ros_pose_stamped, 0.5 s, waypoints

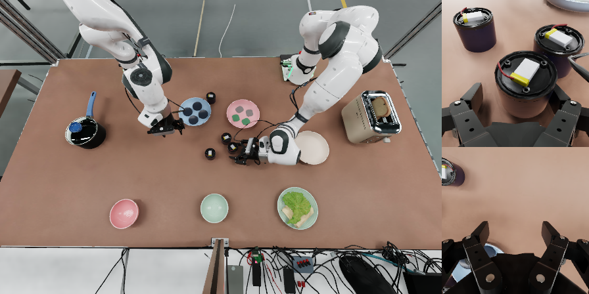R 474 -226 158, 14 3 -99, 16 -99 0, 79. L 516 77 14, -27 -81 -52, -95 32 -1, 79. Camera 822 24 940, -33 -1 -94, 0 100 -1
right_pose: {position: {x: 0.4744, y: -0.2259, z: 0.1578}, orientation: {x: -0.994, y: -0.082, z: -0.069, w: 0.007}}
right_gripper: {position: 0.0795}
left_pose: {position: {x: 0.5163, y: 0.0771, z: 0.0137}, orientation: {x: 0.506, y: -0.711, z: 0.290, w: 0.393}}
left_gripper: {position: 0.0791}

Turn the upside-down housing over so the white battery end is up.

left_pose: {position: {x: 0.5282, y: 0.1005, z: 0.0778}, orientation: {x: 0.501, y: -0.709, z: 0.299, w: 0.396}}
left_gripper: {position: 0.0787}
